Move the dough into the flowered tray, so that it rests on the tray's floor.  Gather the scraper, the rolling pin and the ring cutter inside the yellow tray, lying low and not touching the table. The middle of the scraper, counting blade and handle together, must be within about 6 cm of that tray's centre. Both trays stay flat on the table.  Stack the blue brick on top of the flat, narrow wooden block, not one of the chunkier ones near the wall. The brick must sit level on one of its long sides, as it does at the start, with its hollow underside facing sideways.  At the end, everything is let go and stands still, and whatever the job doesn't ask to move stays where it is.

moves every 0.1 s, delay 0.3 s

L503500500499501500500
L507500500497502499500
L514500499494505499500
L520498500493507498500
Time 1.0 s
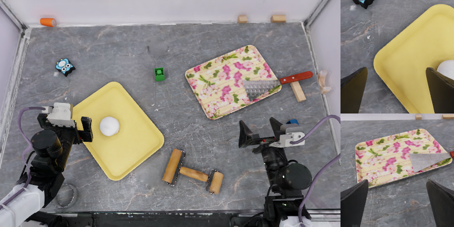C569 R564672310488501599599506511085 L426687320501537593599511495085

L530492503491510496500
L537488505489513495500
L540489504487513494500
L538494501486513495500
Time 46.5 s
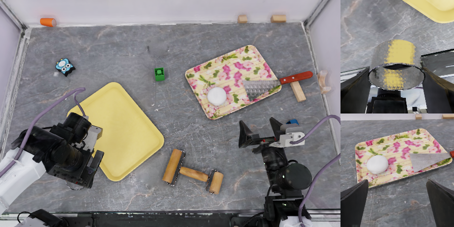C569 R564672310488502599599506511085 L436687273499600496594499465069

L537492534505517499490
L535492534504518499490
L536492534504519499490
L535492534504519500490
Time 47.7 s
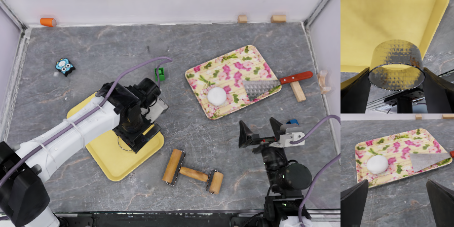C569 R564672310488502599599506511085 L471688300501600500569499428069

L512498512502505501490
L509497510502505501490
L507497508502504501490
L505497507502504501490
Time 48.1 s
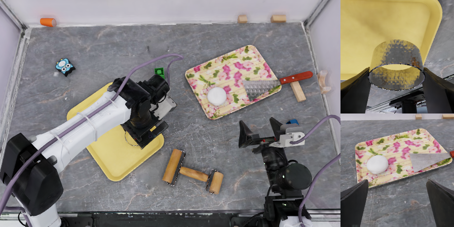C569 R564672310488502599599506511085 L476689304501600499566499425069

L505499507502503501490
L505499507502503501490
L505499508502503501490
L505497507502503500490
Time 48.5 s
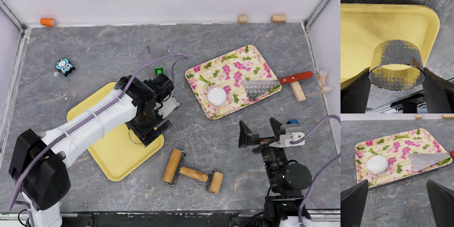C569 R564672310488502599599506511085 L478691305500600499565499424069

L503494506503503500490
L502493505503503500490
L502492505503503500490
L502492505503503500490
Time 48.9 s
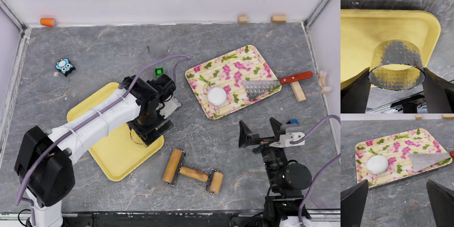C569 R564672310488502599599506511085 L478693305499600497565499424069

L502492505503503500490
L502492505503503500490
L502492505503503500490
L502493505503502500490
L500494504
L499497502
L498498501
L498498501
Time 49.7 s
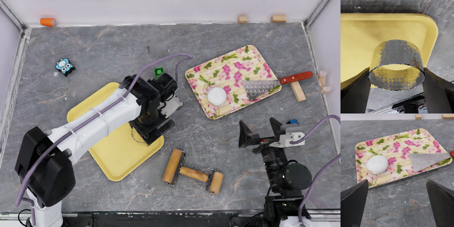C569 R564672310488502599599506511085 L480692306500600499563499423069

L498498501
L498498501
L498498501
L499498501
L499498501
L499498500
L499498500
L499498500
L499498500
L499498500
L499498500
L499498500
L500502499
L500505498500501500490
L501510496
L500515495
L499514495
L498515496
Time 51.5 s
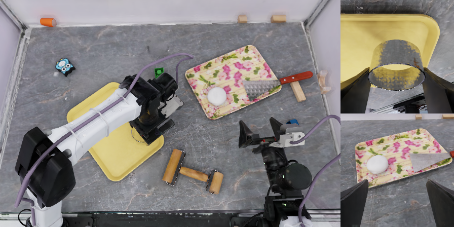C569 R564672310488502599599506511085 L480692307499600500563501422069

L499514498
L499515498
L499515498
L499516499
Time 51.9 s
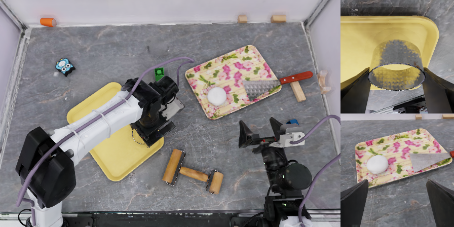C569 R564672310488502599599506511085 L480694306499600500562501422069

L498514498
L498514498
L498514497
L497514497
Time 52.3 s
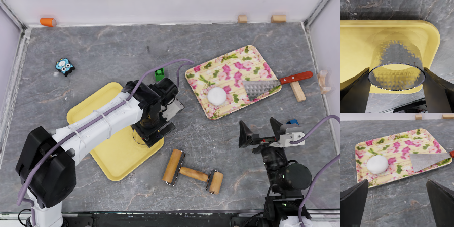C569 R564672310488502599599506511085 L480696306500600501562501422069

L497514497
L497513497
L497512497
L497511496
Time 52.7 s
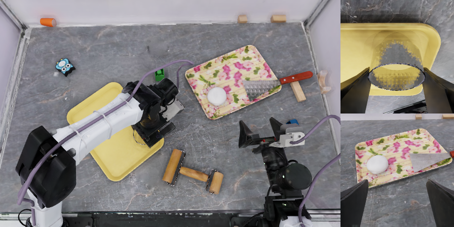C569 R564672310488502599599506511085 L480697306500600501562501422069

L497512496
L496512496
L496512496
L496511496
L497511496
L497511496
L497511496
L497511496
L497511496
L497510497
L498508498
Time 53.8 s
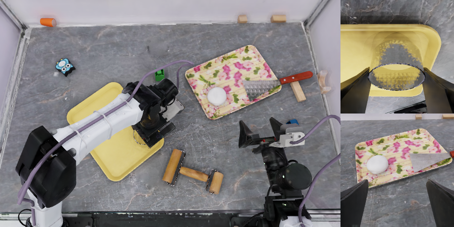C569 R564672310488502599599506511085 L480698306501600502562501422069

L499505499
L500502500
hold
hold
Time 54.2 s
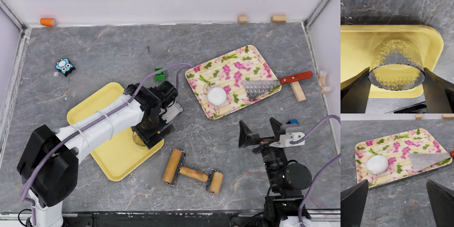C569 R564672310488502599599506511085 L479700305499600500562501422069

R502501502499502500475 L499501499499500500517
R504501504498504500475 L499501499499500500517
R509503510495508499482 L499501500499500500516
R513503514493512499500
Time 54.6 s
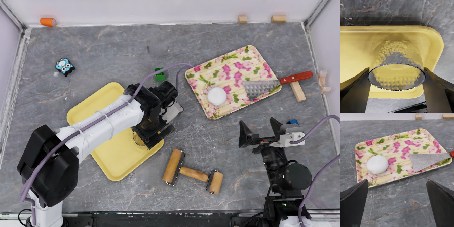C569 R564672310488502599599506511082 L479700305499600500562501422069

R519502521491517499500 L499495499
R524504524489521499500 L499489499
R528506525487524500500 L497476498
R530507525486526500500 L495463499
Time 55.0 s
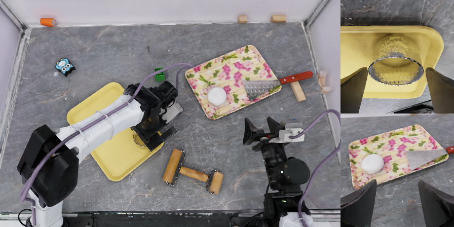C569 R566673312495506600600506505061 L479700305499600500562501422084

R529507522487526502500 L487452498502496497500
R528507519488525502500 L479447496504492495500
R524507514490521503500 L475447493505491494500
R523509513489521503500 L466452491506486492500
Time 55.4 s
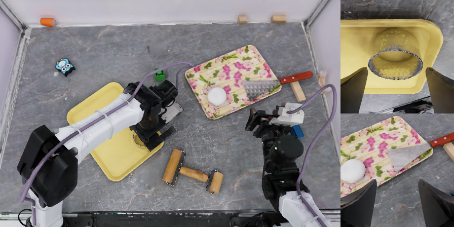C569 R573675321514520597599504485061 L479697305498600499562500422084

R522509513489521504500 L461461489506482492500
R520507512490519504500 L464472488504482494500
R521508512490519504500 L465473491506480493500
R523509511489520505500 L466473492508479492500
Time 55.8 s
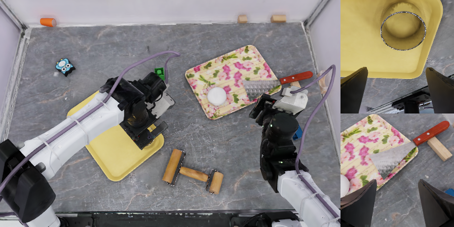C569 R579677327532529590594503466061 L472684303503600505567501425084

R521509510490519504500 L467478492507481492500
R523510510489521505500 L467474493509480491500
R525511508489522505500 L467474495511480491500
R524510507489521505500 L470478495510481492500
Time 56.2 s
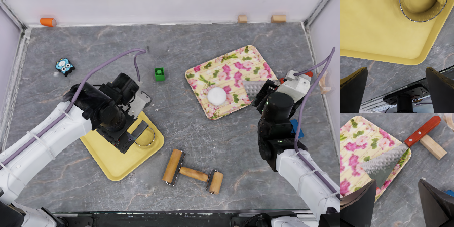C569 R583677333543538582588503452061 L460678299506599509578501437084

R525510506489521506500 L468477494510480493500
R525511505489522506500 L467477495511480493500
R523511503490520505500 L468480495509481495500
R523512503489521506500 L465479494510481495500
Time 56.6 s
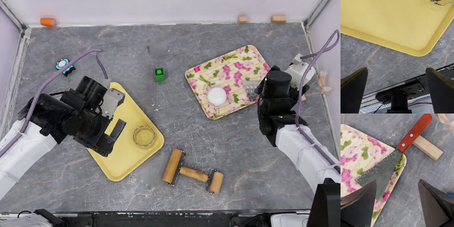C569 R588679339553547570579503438061 L450671296510598519587501451084

R523513502489521506500 L463478493510480496500
R522510502490520506500 L465482491508482497500
R523510502490521506500 L463481489508481497500
R523512500489522507500 L463481489509481497500
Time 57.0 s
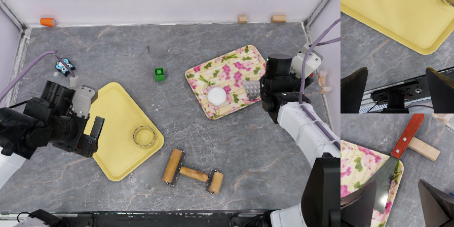C569 R593681345560555558567504426061 L440665295511595531594500466084

R522510499490520506500 L465484489507482497500
R522511498489521506500 L464482488508482498500
R521512495489520506500 L466482489508483498500
R520510497489519506500 L468483490508484499500
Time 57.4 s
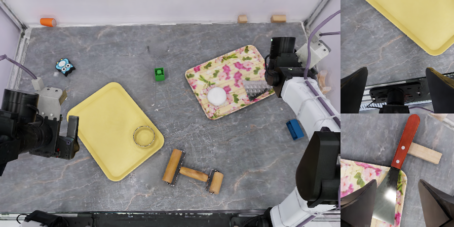C569 R598682351564563545554505416061 L429659292507591541599500483084

R518511493490518506500 L472484491508487499500
R515510489490515505500 L478485493507490499500
R511509488491513505500 L482487495506493499500
R508508488492511504500 L486488497505495499500
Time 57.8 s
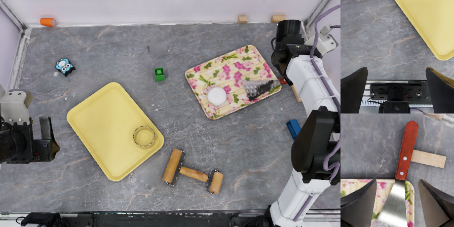C569 R604684357565570531539505408061 L418654289499587549600500502084

R507507489493509503500 L491488499505497499500
R506507489493507503500 L493487500506497499500
R505507490493507503500 L494486500507498499500
R505506491494506503500 L493485500507497499500
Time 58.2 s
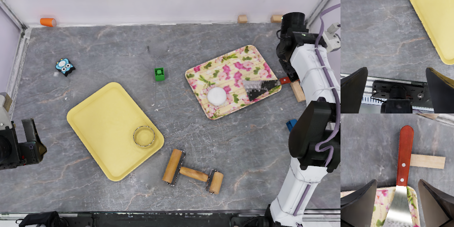C569 R607685358564573522529503404061 L411653287493586550599501512084

R505506491494506503500 L493484500507497499500
R505506489494505503500 L495485502507498499500
R504505489494504502500 L498486503506499499500
R503504488494504501500 L500486504506500499500
